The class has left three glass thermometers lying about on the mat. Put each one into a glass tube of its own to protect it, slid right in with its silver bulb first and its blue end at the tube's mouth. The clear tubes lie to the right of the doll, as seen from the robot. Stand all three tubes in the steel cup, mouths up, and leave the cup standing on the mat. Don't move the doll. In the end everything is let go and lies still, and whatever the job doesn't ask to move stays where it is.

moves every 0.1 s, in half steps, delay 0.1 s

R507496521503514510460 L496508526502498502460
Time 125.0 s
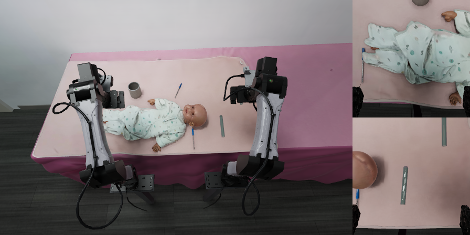C559 R571660369498588547600500504094 L432660362498589546600499507094

R515492541507526519460 L492516552506498504460
R534498563506548530468 L502522588510500505460
R549496578509562537488 L508524613514504505479
R572504589509582545494 L526528640518506505490
R587512597508596551500 L539534657522508506500
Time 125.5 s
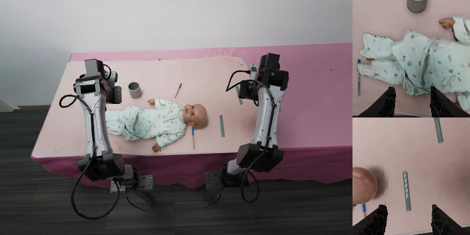C559 R578664378498590544596514476043 L435665376500588547600500502035

R605524598506604553500 L560546663522510504500
R615534595506606555500 L573552662522510504500
R626542585506608555500 L585558655524510502500
R631548578508610553500 L596560647524510500500
R636556566508610553500 L606564636524510498500
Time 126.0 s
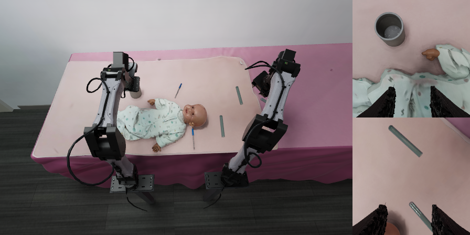C559 R603677394499591541552536422043 L452680403506585552599500488035

R640562556508610553500 L615568631524510498500
R645570545508610551500 L626572617524510496500
R648578535508610551500 L631576608524510496500
R645586518509606549500 L636578590525508494500
R644590510509602547500 L637582578523508494500
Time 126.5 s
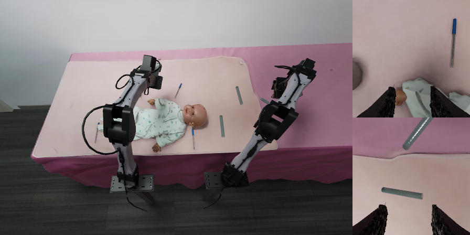C559 R632695399500592540479539410043 L479698421514581557597500475035

R623582497505588540500 L620578555517508493500
R603574489504574532500 L606574538512508495500
R561550486500548522500 L566544525508504497500
R531530488497528514500 L541518519508502497500
R512510499499514508500 L517502517508500499500
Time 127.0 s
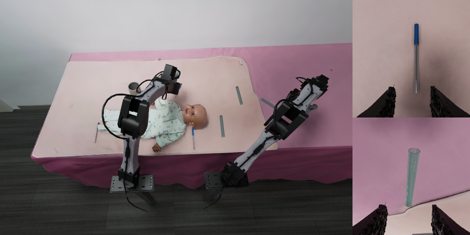C559 R651711395500593538437529428043 L498712425521580557594499466035

R506502502502508504500 L507496519508498499500
R504502500500506504500 L507498517506498498500
R502504500500504504500 L507500515506498498500
R502504500 L507500515506498498500
R502504500 L505500514506498498500
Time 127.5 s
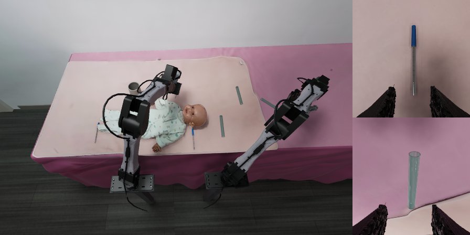C559 R651711396500593538436529429043 L499712426522579558594499466035

R502504500 L505502512
R502504498 L503504508
R500504498 L502502506
R498504496
R496502496 L502496502
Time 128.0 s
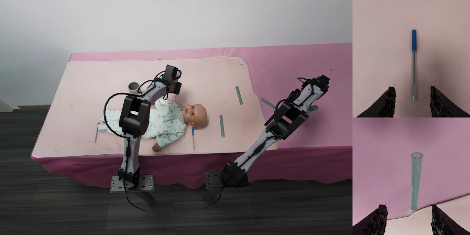C559 R652711396501592539435530430043 L499712427522578559594499467035

R496500496 L502496500
R496500496 L502496500
R496500496 L500496500
R496502498 L500496502
R496500498 L500496502
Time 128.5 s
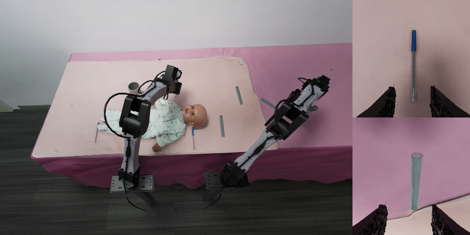C559 R652711396500592539434529430043 L499712427521578559594499467035

L500496502
hold
hold
hold
R493520514500500500488 L502502506496498502500
R488540527500500500488 L503510512492498503500
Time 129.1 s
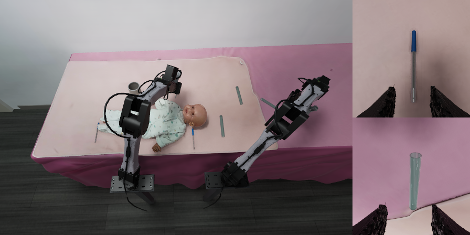C559 R652711396500592538434529430037 L500711428522577560594499467035

R485564537502500500494 L508530529490498503500
R491582545 L512554535486498505500
R488594553 L516576551485498507500
R488596555502498494500 L520584562485498507500
R493584544502498496500 L521576564492498503500
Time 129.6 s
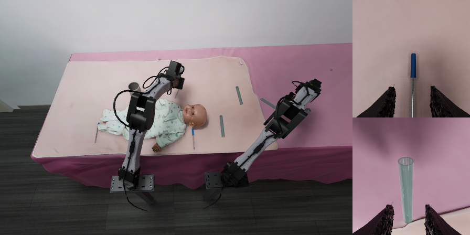C559 R648724399497593536433525430031 L505717442521577561595499468035

R500570534 L520566562498498502500
R506548525502500494500 L511558541
R505532516 L506554527
R501526512 L498554504490498503500
R497524510 L493556491488498505500
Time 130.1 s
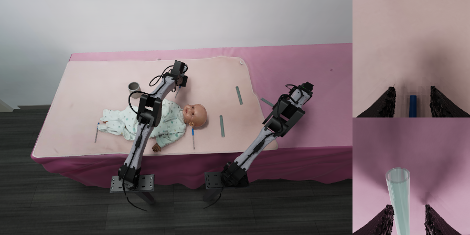C559 R648731402497593537433526431031 L509727453522574563595499469035

R503518508 L491548487490500505500
R511512509500500494500 L491540489492500503500
R511512509 L493530489494500504500
R509510509502500494500 L493530489494500504500
R509506511502500494500 L491530489494500504500
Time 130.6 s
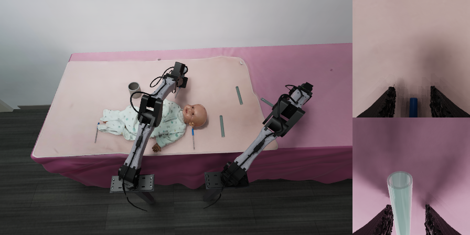C559 R648732402497593537433526430031 L509729453521575562595499469035

R509506513502500494500 L493530489494500504500
R507506513502500494500 L491530489494500504500
R507506513502500494500 L493526491494500504500
R507506511502500494500 L494516496
R508506507 L496508500
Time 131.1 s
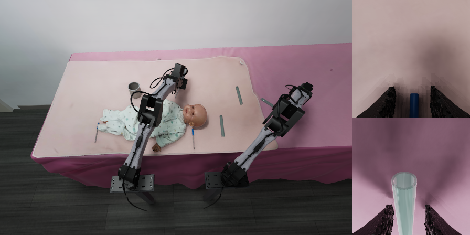C559 R649732403498592538433527431031 L509732452521577560595499469035

R504508502 L496506500
R500508500 L496506500
R498506500 L498504500
R496504498 L498504498
R496504498 L500504498
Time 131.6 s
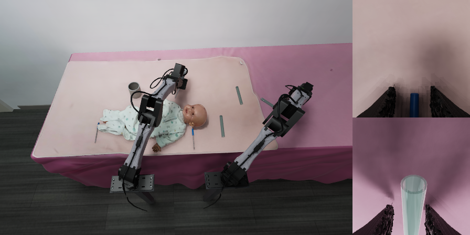C559 R650732404500592539433529431031 L509732452520577560595499469035

R496504498 L498504498
R496504498 L498504498
R496504498 L498504498
R496502498 L500504498
R496502498 L500504496
R496502498 L498504496
R496504498 L498504496
R496504498 L498504496
R496502498 L500486500504500498500
R496502498 L502466504508500497500
R496502498 L500478498506500496500
R496502498 L499488490502500498500
R496502498 L497496488498500500500
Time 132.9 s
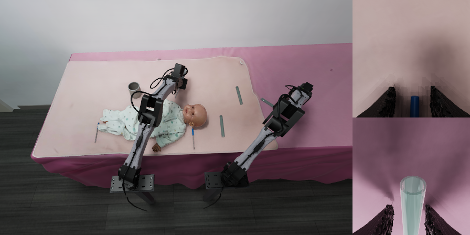C559 R650732404500592539433529431031 L509732452521576562595499469035

R496504498 L495506484494500502500
R496502498 L495504486
R496502498 L495504486
R496502498 L495504486
R496502498 L495504486
R496502498 L495504486
R496502498 L495504486
R496502498 L495504486
R496502498 L495504486
R496502498 L497502488
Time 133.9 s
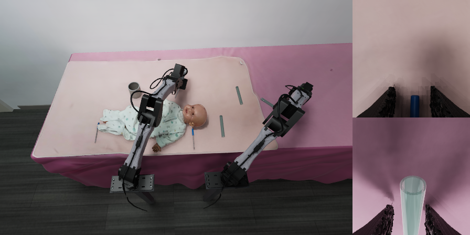C559 R650732404500592539433529431031 L509732452521576562595499469035

R496502498 L499502492
R496502498 L498502496
R496502498 L498502496
R496502498 L498502496
R496502498 L500502496
R496502498 L498502496
R496504498 L500502496
R496502498
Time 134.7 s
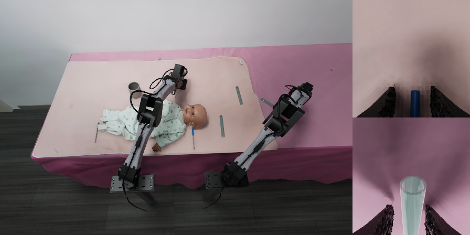C559 R650732404500592539433529431031 L508732451520577561595499469035

R496502498
R496502498
R492500503502498504494 L497510492494500502494
R487500509506496506494 L493518483490498503494
R489498509506498506487 L493518483490498503487
R491498507506498504487 L495518486492498501487
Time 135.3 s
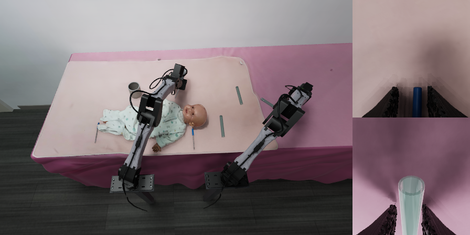C559 R650732404499592539433528431021 L507732450519578560595500470025

R486482499502494504488 L499512488492500499487
R478466492502492504490 L505506488494500500489
R475452486500490506494 L505492486496502500491
R473438482500490506494 L509478485496502498494
R459414483504482502494 L521452481499506490495
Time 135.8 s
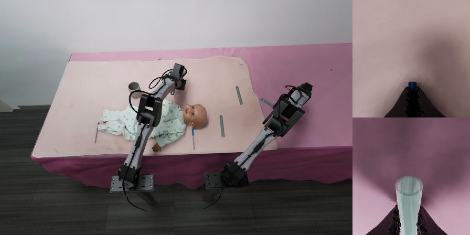C559 R649733404498592539434528431017 L506732449517580558596501471007

R449390484508474501504 L535426481501508480495
R440362504523454488500 L552378496519512465495
R442336532540438473500 L569330517538512453504
R419328544553420462500 L583292522552514442500
R398330551559406456500 L592254531567514431500
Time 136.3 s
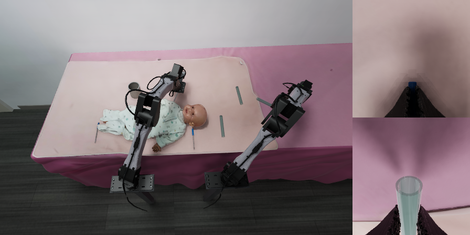C559 R638721402492590542453534418017 L507729439524584548595491469007

R376336547564400452500 L595234521571518427500
R368338549568396449500 L593226513574520425500
R359340538572398447500 L588228496573524427500
R355338532576398445500 L582234482573526429500
R350340521580402446500 L573234465573528431500
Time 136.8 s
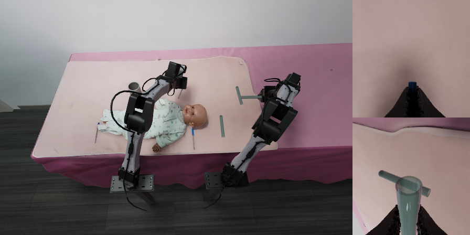C559 R612706405481581555507557418017 L514708432547567557588471462007

R346340517582402446500 L567228455575530431500
R343344505586404446500 L560224442575532433500
R340346496588404448500 L555218430577534433500
R339354482592406450500 L546220415579536436500
R338358472594408453500 L537224400581536438500
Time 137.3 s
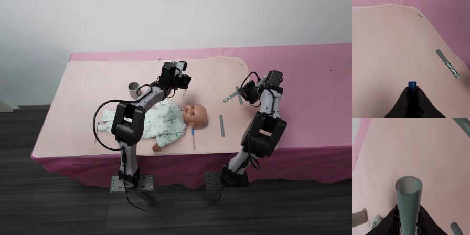C559 R577689402461565566564570469017 L521681417571538559570455444007

R337364458598410455500 L528230388580536442500
R337366448599410457500 L519234375582536444500
R340372436603410461500 L510240360582538446500
R345376427605412463500 L501248350584538448500
R348384411606412470500 L492258337584538450500
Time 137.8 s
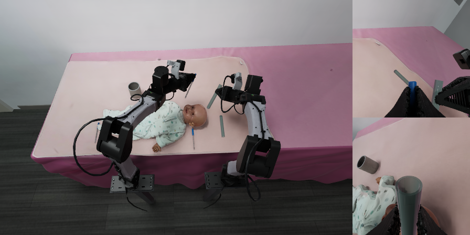C559 R544678390437548561576553537017 L523656397586508551549456425007

R353388401608412474500 L484270326586538452500
R362394388610414480500 L475282316586538454500
R370400378611414486500 L466294309586536454500
R385408371607418494500 L458312308583532456500
R397410370604422500500 L452328310583530460500
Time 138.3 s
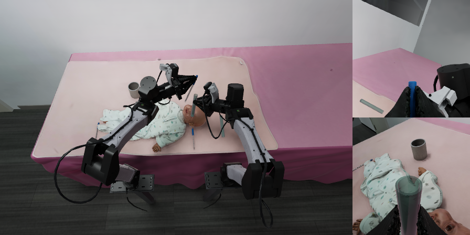C559 R519673371416534543550518585017 L520635374592483535529470409007

R422404384592438505500 L452350334575522463500
R443394400583450510500 L454370356567516467500
R469398430567466513500 L462394391554512472500
R484412449553476512500 L470412416546508477500
R494436471535488509500 L474420438540504479500
